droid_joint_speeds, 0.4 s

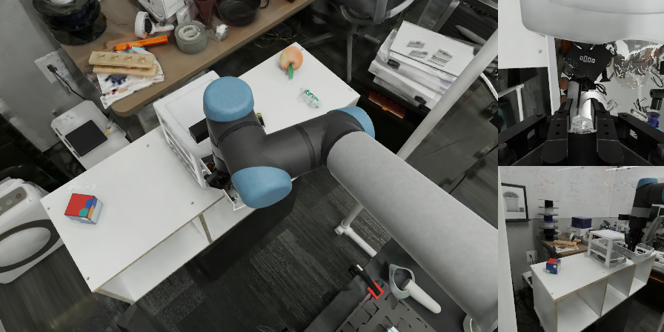R joints -197 -80 107 -117 -90 -14, 537 -26 148, 0 0 -100, -5 -100 0, 23. Camera 270 155 844, 35 -29 -89, -64 -77 0

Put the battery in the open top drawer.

[0.00, -0.04, -0.09, 0.14, 0.00, 0.00, 0.58]
